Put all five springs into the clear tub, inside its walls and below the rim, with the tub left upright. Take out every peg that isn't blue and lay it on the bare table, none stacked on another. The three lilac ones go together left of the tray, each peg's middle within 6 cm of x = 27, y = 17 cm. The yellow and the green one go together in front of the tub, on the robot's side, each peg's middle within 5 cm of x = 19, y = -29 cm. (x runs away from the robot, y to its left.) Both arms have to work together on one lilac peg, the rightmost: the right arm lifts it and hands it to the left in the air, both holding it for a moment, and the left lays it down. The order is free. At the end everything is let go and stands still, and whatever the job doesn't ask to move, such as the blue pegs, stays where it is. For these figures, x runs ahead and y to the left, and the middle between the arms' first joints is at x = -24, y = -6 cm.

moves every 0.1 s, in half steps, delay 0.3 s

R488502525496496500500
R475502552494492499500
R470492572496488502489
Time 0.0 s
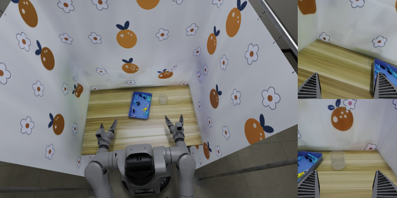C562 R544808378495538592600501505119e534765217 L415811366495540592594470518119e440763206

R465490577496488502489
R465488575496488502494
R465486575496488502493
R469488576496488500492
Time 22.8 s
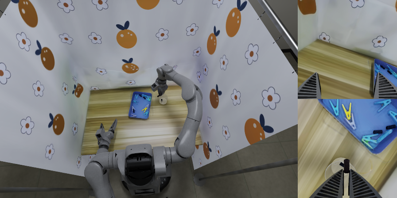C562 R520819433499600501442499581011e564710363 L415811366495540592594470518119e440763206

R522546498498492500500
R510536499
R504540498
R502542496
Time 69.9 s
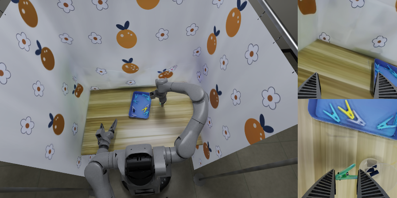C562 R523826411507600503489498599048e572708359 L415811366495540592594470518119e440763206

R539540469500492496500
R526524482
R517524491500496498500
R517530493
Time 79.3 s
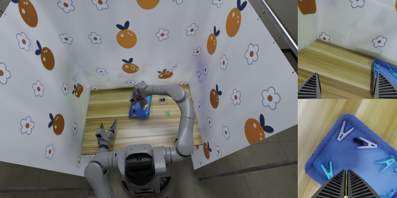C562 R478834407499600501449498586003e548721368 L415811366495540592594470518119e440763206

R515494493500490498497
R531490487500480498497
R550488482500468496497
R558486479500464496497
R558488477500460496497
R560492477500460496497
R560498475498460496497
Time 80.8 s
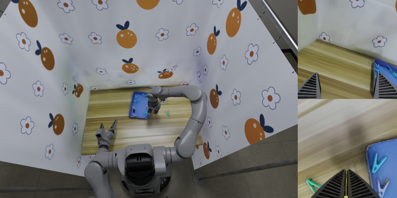C562 R508834392507600501405506532003e571710360 L415811366495540592594470518119e440763206

R544518476496468496497
R532514483498476498497
R523516486498484500497
R519518490498488500497
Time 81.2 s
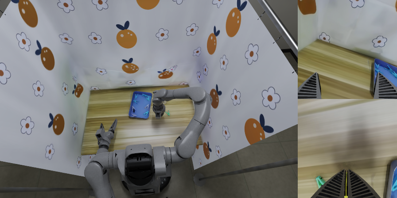C562 R519838387510600501401510506003e576709357 L415811366495540592594470518119e440763206

R519518492498490500497
R515518491498490498497
R511514491498494498497
R507514493
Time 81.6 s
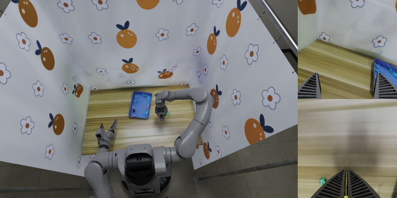C562 R524840386510599501401510495003e578709356 L415811366495540592594470518119e440763206

R506514495
R506516495
R504516496
R504518498
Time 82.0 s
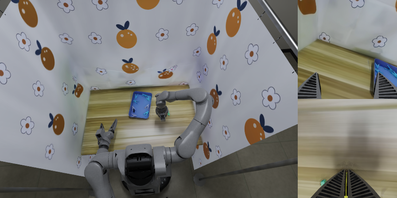C562 R525842385511599501401511492003e578710356 L415811366495540592594470518119e440763206

R504514498500498500497
R504510498500498500514
R504506498500498500509
R504506498500498500507
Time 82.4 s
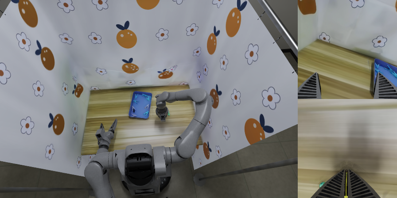C562 R525844384511599501401511492003e578711356 L415811366495540592594470518119e440763206

R502506496
R502504496
hold
hold
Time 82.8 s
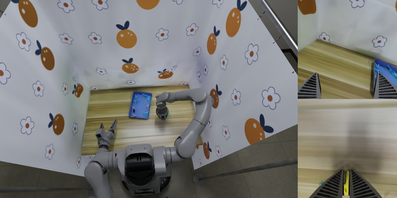C562 R526845385511599501401511491011e578711356 L415811366495540592594470518119e440763206

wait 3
R498486500
R496474500
R486446503498498500500
R475426506498494500500
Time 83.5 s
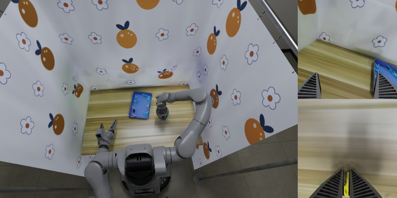C562 R526845384511599501401511491011e578711356 L415811366495540592594470518119e440763206

R455436514500484502500
R438456519498474504500e466494519
R447476511496478504500e468504519
R449496508496476502500
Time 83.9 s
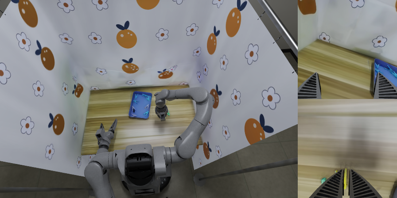C562 R523836384510599500401510487011e577707356 L415811366495540592594470518119e440763206

R435502510496470504500
R449504508496476502500
R449506508496476502500
R435506512496470504500
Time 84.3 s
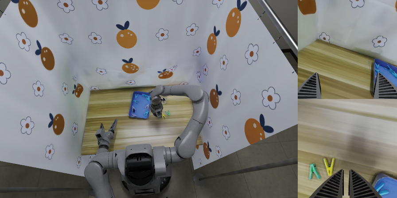C562 R511831386508600499405507469011e570707360 L415811366495540592594470518119e440763206

R449504508496478504500e460528517
R449506506496478504500e460532517
R437506511496472504500
R449506506498478504500
